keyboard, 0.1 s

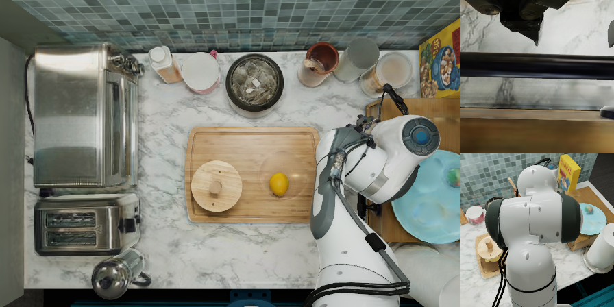R 313 960 59, 1 100 1, -1 -1 100, 58. Camera 1051, -4 100 4, 100 4 0

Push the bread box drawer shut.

> a2 r19
